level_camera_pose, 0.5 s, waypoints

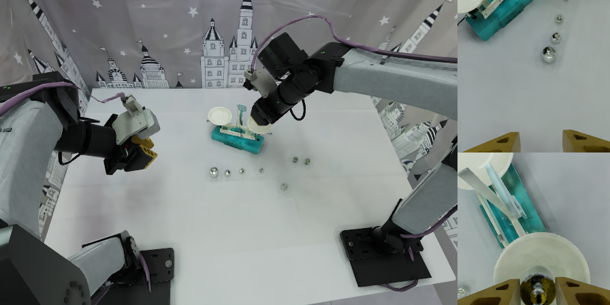R 116 485 417, -28 91 29, 71 0 70, 19. L -144 442 268, 64 72 28, 41 -1 -91, 25. Camera 626, 5 85 52, 100 -6 0
R529621354472591529571500570019 L464611317564572528541499409025

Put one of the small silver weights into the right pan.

R528628356471591529571500570000 L464611317564572528541499409026
